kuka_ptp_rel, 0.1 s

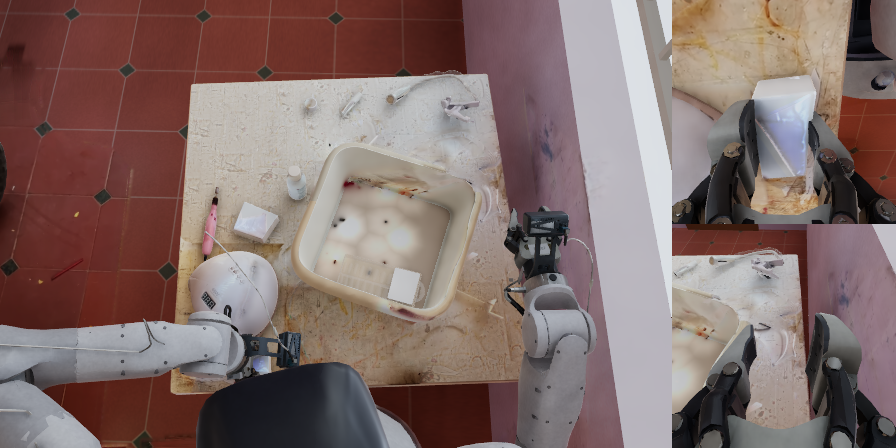R joints -103 -62 119 -127 -53 -5 47, 467 -407 220, 97 -1 -23, -1 -100 0, 41. L joints 11 -38 23 -130 30 -11 -56, 230 127 25, -1 -21 -98, -100 5 0, 37. Camera 76 -43 1206, 36 0 -93, -3 -100 -1

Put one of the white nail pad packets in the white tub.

R: GRIP(39.9)
L: PTP_REL {A1 -1.86, A2 1.24, A3 -0.87, A4 -1.62, A5 -2.59, A6 -0.68, A7 -1.48}
L: GRIP(24.8)
